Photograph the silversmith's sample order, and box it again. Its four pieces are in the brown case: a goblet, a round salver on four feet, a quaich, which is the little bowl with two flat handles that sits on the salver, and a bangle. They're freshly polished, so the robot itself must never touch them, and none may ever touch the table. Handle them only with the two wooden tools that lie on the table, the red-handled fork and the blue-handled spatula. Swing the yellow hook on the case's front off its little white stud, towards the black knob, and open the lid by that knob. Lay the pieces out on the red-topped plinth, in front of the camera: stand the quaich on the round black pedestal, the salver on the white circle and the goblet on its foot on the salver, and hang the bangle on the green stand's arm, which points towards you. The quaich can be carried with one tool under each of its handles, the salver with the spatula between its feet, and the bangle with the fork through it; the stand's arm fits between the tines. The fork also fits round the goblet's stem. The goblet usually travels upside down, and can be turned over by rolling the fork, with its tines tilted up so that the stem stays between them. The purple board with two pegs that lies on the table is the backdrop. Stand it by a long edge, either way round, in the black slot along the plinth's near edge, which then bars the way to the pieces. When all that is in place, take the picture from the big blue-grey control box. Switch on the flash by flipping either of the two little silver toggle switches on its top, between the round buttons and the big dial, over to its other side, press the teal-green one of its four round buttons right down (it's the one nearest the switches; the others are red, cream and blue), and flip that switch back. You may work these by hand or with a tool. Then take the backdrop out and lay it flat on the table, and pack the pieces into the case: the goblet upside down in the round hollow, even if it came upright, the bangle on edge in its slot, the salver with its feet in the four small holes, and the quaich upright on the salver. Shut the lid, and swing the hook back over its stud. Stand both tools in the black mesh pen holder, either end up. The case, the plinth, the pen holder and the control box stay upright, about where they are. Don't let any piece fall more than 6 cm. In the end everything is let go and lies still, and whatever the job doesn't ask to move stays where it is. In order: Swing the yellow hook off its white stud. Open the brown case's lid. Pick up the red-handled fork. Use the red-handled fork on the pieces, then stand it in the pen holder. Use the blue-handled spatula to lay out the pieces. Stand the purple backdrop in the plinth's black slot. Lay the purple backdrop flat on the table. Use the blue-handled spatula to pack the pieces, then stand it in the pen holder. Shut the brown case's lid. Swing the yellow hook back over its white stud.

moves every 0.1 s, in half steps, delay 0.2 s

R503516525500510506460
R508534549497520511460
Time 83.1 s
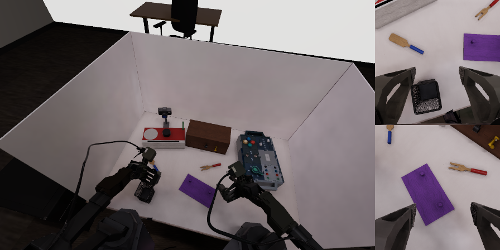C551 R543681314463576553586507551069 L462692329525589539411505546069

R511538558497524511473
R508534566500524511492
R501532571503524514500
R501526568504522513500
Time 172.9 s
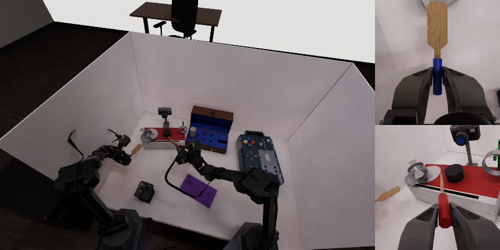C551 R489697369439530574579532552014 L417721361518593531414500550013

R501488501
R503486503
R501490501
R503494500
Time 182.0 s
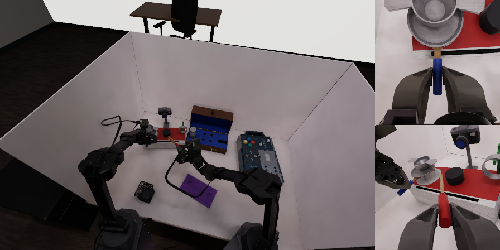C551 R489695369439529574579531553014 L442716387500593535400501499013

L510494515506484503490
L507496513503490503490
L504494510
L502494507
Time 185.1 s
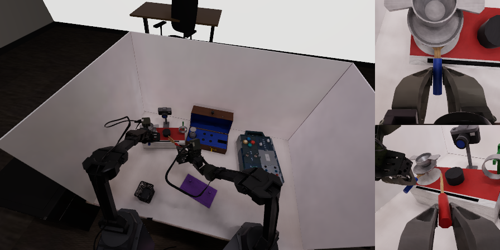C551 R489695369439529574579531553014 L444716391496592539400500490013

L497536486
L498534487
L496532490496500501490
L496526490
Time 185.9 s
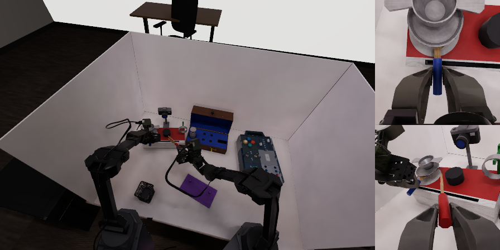C551 R489695369439529574579531553014 L445719391497592539400501491013

L497518489
L498508493
L500506494
L499506496
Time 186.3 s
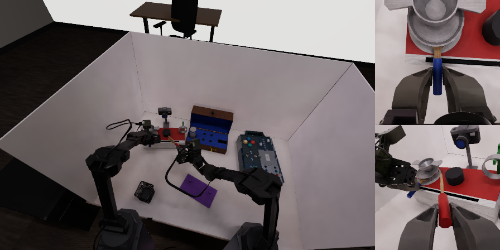C551 R489695369439529574579531553014 L444721390496593538400500491013

L499504496
hold
hold
hold
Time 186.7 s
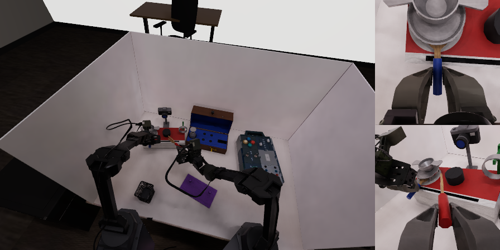C551 R489695369439529574579531553014 L444722390496593537400499491013

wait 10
L500498500
L500498497
L500498492
L498498484
L498494482
L501490482
L501492482
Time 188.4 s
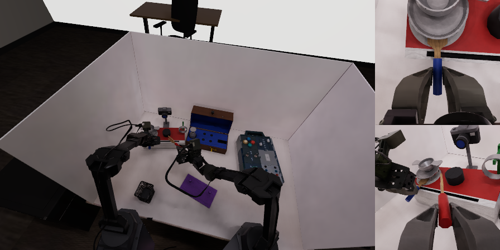C551 R489695369439529574579531553014 L444723387496593536400499490013

L504490484
L505488489
L505490489
L505492489
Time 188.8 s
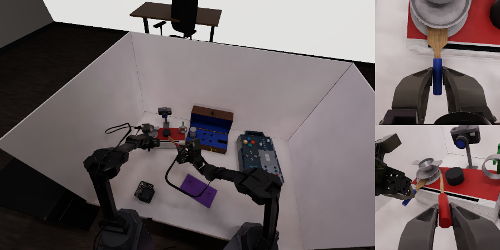C551 R489695369439529574579531553014 L443723383496593535401499490013

L503494489
L504494493
L504492499
L503492500
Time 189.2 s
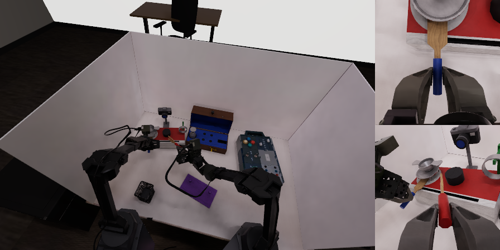C551 R489695369439529574579531553014 L443723382496593536401499490013

L501494499
L503492500
L503492500
L503494503
L501494501
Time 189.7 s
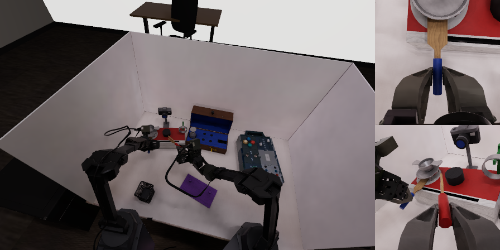C551 R489695369439529574579531553014 L443723381496593536401499490013

L500494503
L501496501
hold
hold
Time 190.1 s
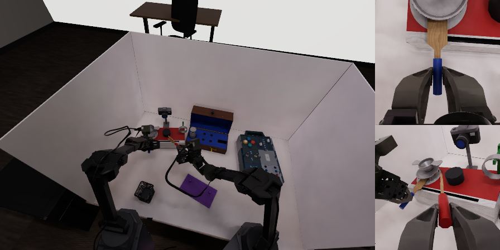C551 R489695369439529574579531553014 L444723381496593536400499490013

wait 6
R484510499493506513490 L499502499
R469518498486512526490 L500504497
R459522496484516534490 L501502487
R458516498484518537490 L504500479
R462512499485518536490 L507496473
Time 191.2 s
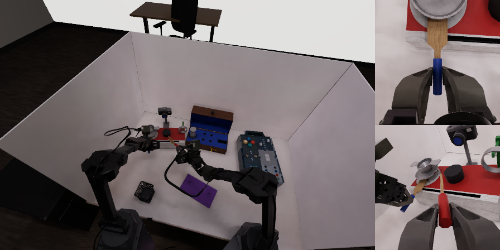C551 R488697369441528576579541546014 L444723381496593536400499490013

R463512501485518536490 L504498470
R463512501486520537490 L505498472
R463512501488520536490 L504500470
R463510501489520537490 L504500465
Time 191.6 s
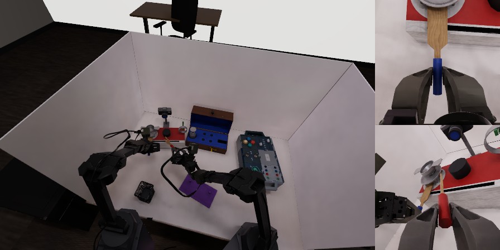C551 R482701369445523581571564530013 L444723375496593536401499490013

R466512501489520537490 L504498462
R466514501491520536490 L489498459
R465516499491518536490 L478496456499504501490
R465510499492520537490 L457486475496512501490
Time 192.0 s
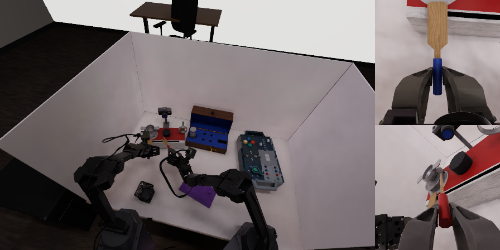C551 R477704369452518586558580516013 L445722369496593537400500490013

R465512499492520537490 L438478498493518502490
R465512496493520535490 L424476510493516499490
R466512498495520537490 L424470518496516496490
R466510498495518537490 L428474520496518496490
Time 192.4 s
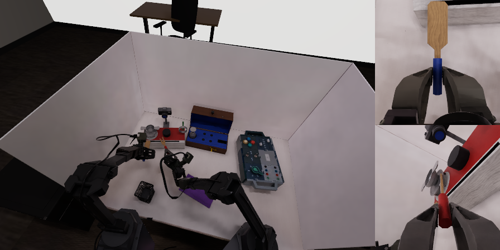C551 R472707370460513591540592504013 L437719365499594534400497504013

R469512500495518537490 L428482517493518496490
R477504500499512524490 L454490513496510496490
R479506502499512521490 L458492515496510496490
R480508506498512523490 L463494515494516497490
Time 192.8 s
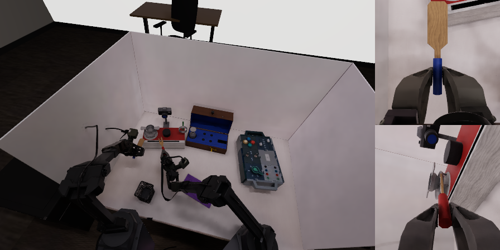C551 R468711370469509595521598498013 L425714367504595531401499516013

R482512505496510521490 L461492515494514497490
R483504503497506514490 L469496512497506497490
R483494509502504510490 L485502519
R480486512503502508490 L492508523500502500490
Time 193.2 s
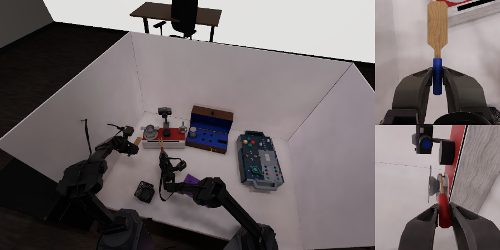C551 R467713371475508596510599494013 L420712369508595529403500525013

R482488513502500507490 L492508526
R482486513502500507490 L493506524
R486488514502500507490 L496508524
R488488516502500507490 L496508524
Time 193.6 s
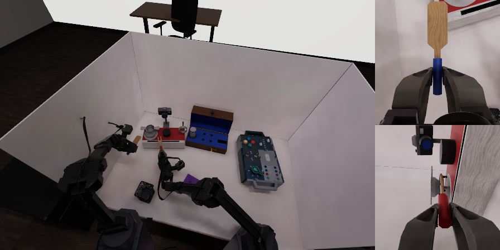C551 R465713373476507597506600495013 L420712371508595529403500525013

R489490517503500506490 L498508523500502500490
R492490514 L497506517
R496492510 L497506511
R497490506 L497508509
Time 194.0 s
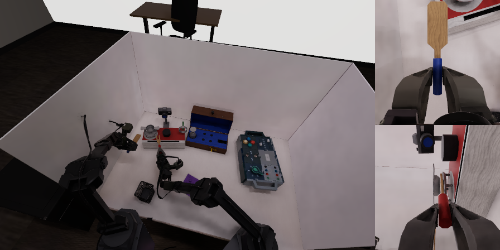C551 R463712374476505597503600495013 L419712374507595530403499526013

R499488507 L499508507
R497490506 L500508508
R497492506 L499508507
R497492506 L500504506
R500494503 L500500506
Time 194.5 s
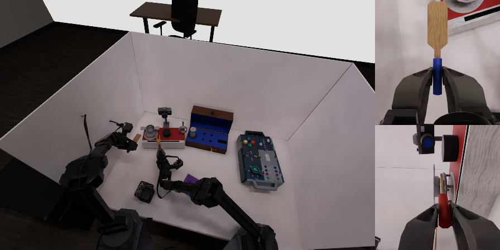C551 R463712375476505597502600496013 L419713375507595530403499526013

hold
hold
R497496500
hold
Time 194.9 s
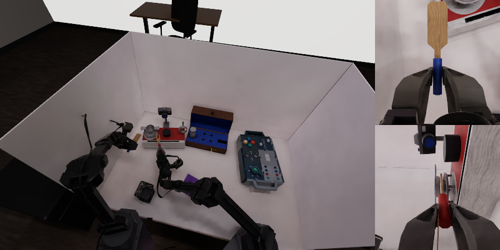C551 R462711375475504597502600496013 L419713375508595530404500526013

hold
R499502507499502499490 L503504506
R500508511 L503506511
R502508510 L503504511
R502514513 L504504513
R500514514 L503502514
R502512510 L504502510
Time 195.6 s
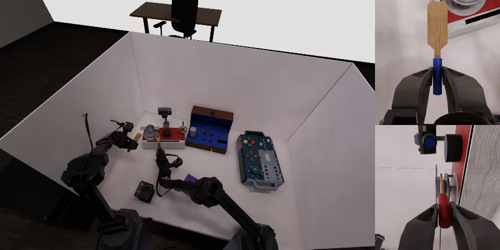C551 R462711377476505597502600496013 L419714377508595529404500527013

R500506511 L503500511
R499502513 L503498514
R499504507 L503498511
R501504504 L503498506
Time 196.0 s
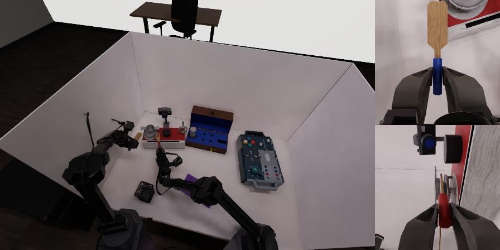C551 R461711379476505597502600496013 L420714379508595530404499527013

R503506503
R501508501
R503506503
R501506501
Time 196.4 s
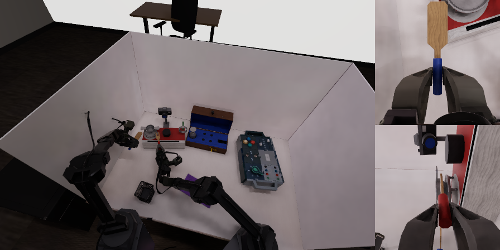C551 R461711380476505597502600496013 L420714380508595530404499527013

R500504500
hold
hold
hold
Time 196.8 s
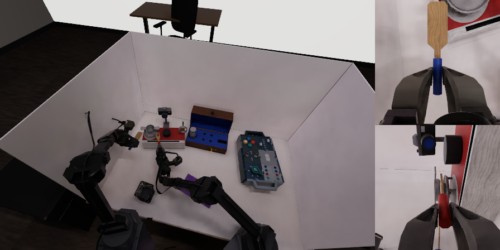C551 R462712380476505597502600495013 L420714380508595529404500526013

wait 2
R500502500 L499502499
R501506499 L500504500
R500510511 L504506510
R496508524 L510506521499500499490
R495506531499500499490 L513508527
R493504533 L513506529
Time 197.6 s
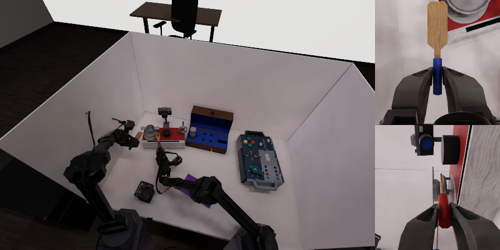C551 R461713381476505597502600495013 L420714381508595529403500526013

R493502530 L510504527
R493502524 L507504524
R493502518 L507504518
R496500516 L504502515
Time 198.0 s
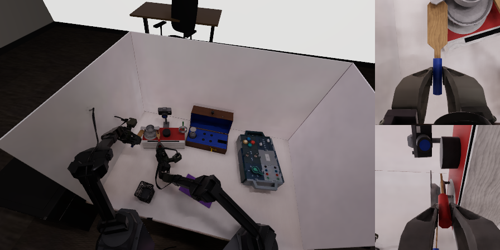C551 R460714386476506597503600495013 L423715386508595529403501526013

R496496516501500501490 L502500516
R496492516 L503496517503500500490
R495490514503500503490 L502498516
R496492510 L502498513
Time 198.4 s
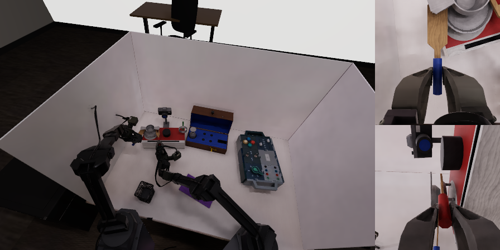C551 R460714389476506597503600495013 L423715389508595529403500526013

R497496503 L502498507
R496498499 L500498503
R497496500
R497496500
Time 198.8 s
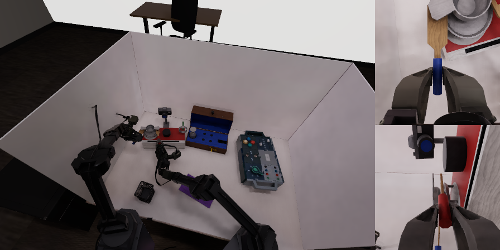C551 R459713391477505597502600496013 L423715390508595530403500526013

R497496500
R499498499
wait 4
R499496499 L500492503501502501490
R501490499 L500486506504500501490
R499480499 L501478504
R501478499501500499490 L503474500500502500490
R500466500 L503466500
R500460500 L501462501
R500456500 L501456501
R500454500 L501454501
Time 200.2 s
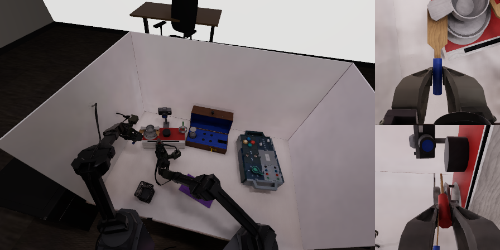C551 R459711391476505597503600496013 L424713390508595528404500527013

R504450501 L504450504
R509446503501502501490 L507446507507500501490
R521450501 L521456501506498500490
R535460501 L538472492
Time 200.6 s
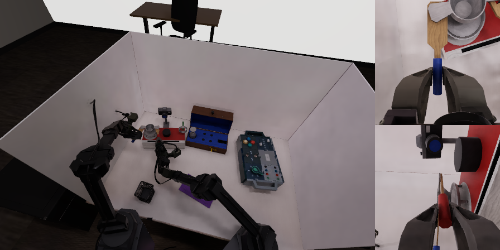C551 R459707391476505597504600496013 L424709390508595529404500527013

R544468501 L547480489
R551474502503502506490 L549488486
R552476501 L548488488
R549478498503500503490 L545488488
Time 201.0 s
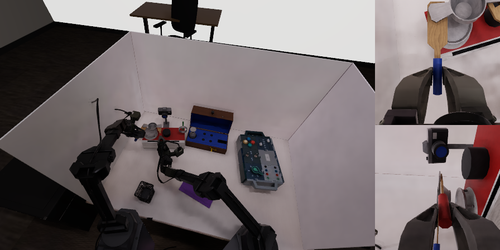C551 R465704390477505597503600495013 L431706390508595530403500526013

R548478496 L544490487
R548478496 L544488487500498500490
R548478496503498503490 L545490488
R548480496 L545490488
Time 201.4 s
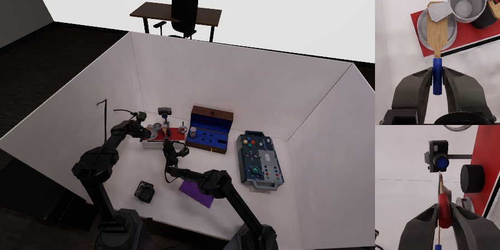C551 R473703389476505597503600496013 L439705389508595530403500526013

R534484499 L527492490
R530482498 L524490490
R528484497 L522490491
R528484497 L524490490
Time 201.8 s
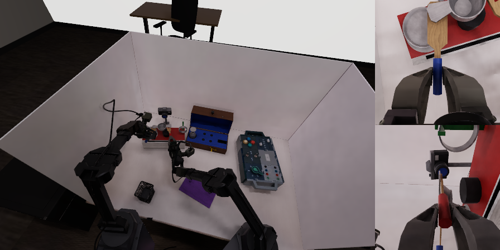C551 R480703389475505597503600496013 L445706388508595529403500526013

R524484501 L518490493
R523490500 L513492493
R518492495501500501490 L511492494
R520494497 L511492497503498500490
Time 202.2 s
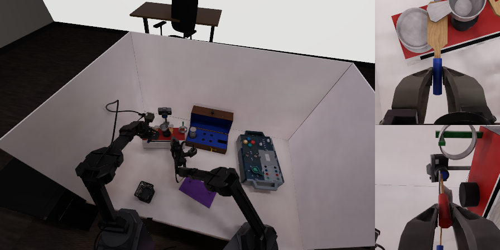C551 R483702389475504597503600496013 L448705387508595529403500526013

R520496497500500500490 L514494497
R521496498 L513496496
R517494500 L510494496
R511492500 L504496496
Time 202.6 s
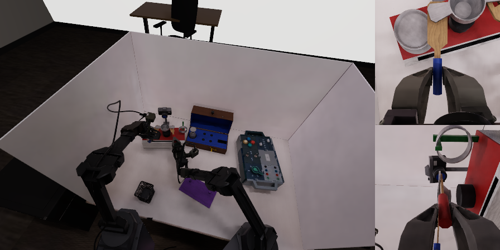C551 R485704388474505597504600496013 L450705387508595530403500525013

R507490498 L500496497
R508490500 L500496497
R506490500 L500496494
R503496500 L499496496
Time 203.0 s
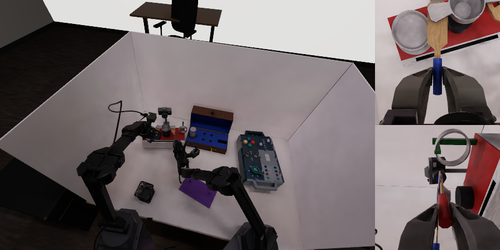C551 R486703388475505597504600496013 L451705387508595530403500525013

R503498503 L500496497
L500496497
L500494497
L499496499
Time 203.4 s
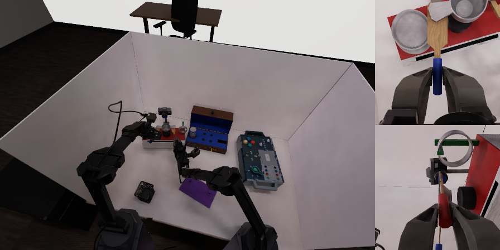C551 R486703388475505597503600496013 L451705387507595530403500525013

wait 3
R500498500 L500500500
hold
R501516499 L501512499
R500528497 L501524499
R499536496 L500528497497500500490
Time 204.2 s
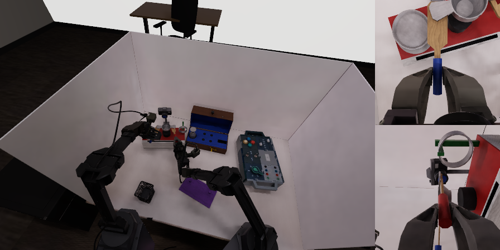C551 R486702388475504597502600496013 L451705387507595531403500525013

R496542496 L499530496
R493538499 L501538493
R493530499 L501534493
R493530499 L501532496
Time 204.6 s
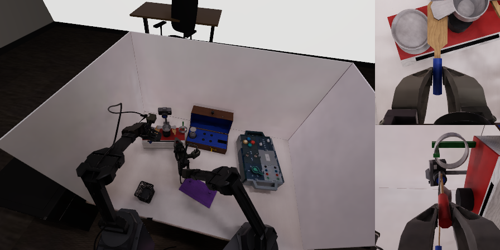C551 R487704388476504597502600497013 L451707387507595532403499524013

R494532500 L501534496
R493528499 L499530496
R494530497 L500530494
R494532497 L500532494
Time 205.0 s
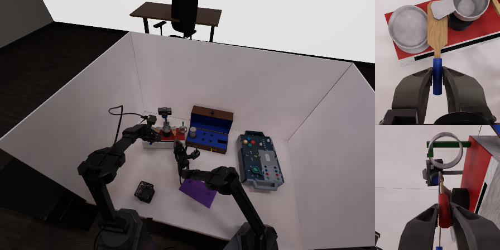C551 R487707388476504597502600497014 L451709387507595531403500524013

R497532497 L500530497
R497526494 L500524500
R497524494 L500522497
R496522496 L500520497
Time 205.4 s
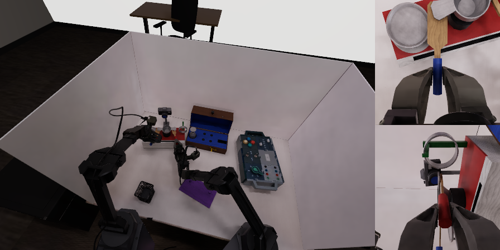C551 R487708388476503597502600497014 L451711387507595531403500524013

R496526496 L500518500
R496524496 L500518497
R497524494 L500514497
R496516496 L500508500
